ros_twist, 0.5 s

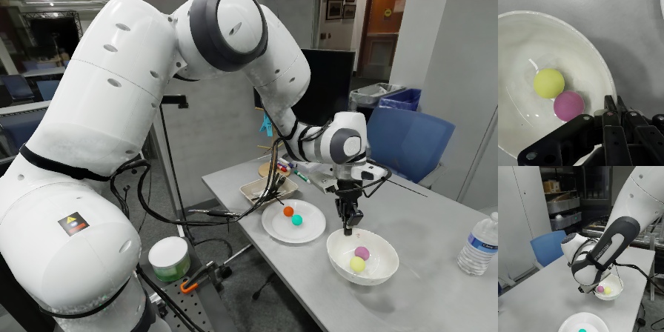R 601 -10 93, -15 -26 -95, 44 85 -30, 5. Camera 92 -327 641, 44 75 -50, 85 -53 -6

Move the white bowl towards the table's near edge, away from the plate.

twist: {linear: {x: 0.000, y: -0.001, z: -0.001}, angular: {x: 0.00, y: 0.00, z: 0.00}}
gripper: {position: 0.000}
